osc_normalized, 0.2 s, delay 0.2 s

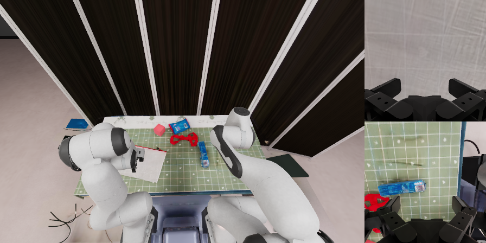R 325 -253 297, -2 3 -100, -100 0 2, 85. L 354 337 -8, 1 1 -100, -100 -7 -1, 85. Camera -94 2 1080, 63 -1 -78, 0 -100 2

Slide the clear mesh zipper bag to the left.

[0.000, 0.000, 0.000, 0.000, 0.000, 0.000, -1.00, 0.016, -0.007, 0.231, 0.000, 0.000, 0.000, -1.00]
